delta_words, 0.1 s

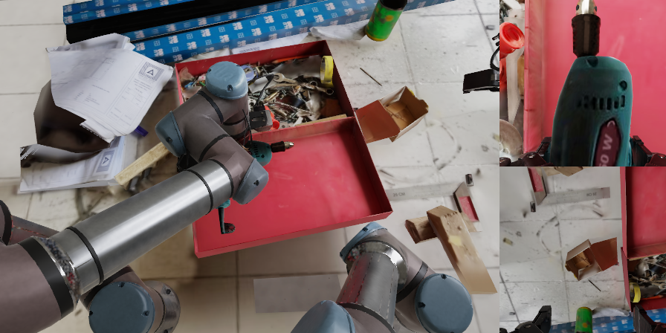R 436 530 378, 1 88 48, -100 0 1, 87. L -44 824 365, 1 100 -8, 18 -8 -98, 83. Camera 944, -1 92 38, 100 1 0

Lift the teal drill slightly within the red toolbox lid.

L left 2 down 30 near 2 tipaway 0 close 40
